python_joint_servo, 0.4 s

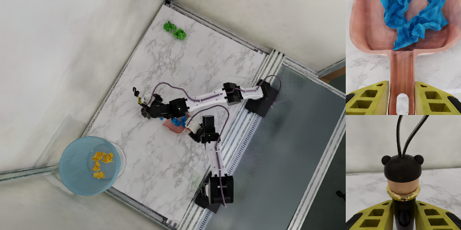R joints 45 141 130 -21 44 18, 549 58 190, 91 -10 -41, -10 -99 4, 22. L joints -56 95 55 -36 -24 -44, 233 64 55, 45 1 -89, -14 -99 -8, 25. Camera 282 197 1344, 7 -12 -99, -87 -49 0
right.servo_j([0.786, 2.452, 2.264, -0.368, 0.767, 0.312])
right.gripper.move(0.022)
left.servo_j([-0.970, 1.651, 0.967, -0.621, -0.413, -0.771])
left.gripper.move(0.025)

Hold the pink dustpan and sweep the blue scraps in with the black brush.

right.servo_j([0.786, 2.456, 2.273, -0.372, 0.764, 0.318])
right.gripper.move(0.000)
left.servo_j([-0.969, 1.660, 0.960, -0.645, -0.408, -0.780])
left.gripper.move(0.014)
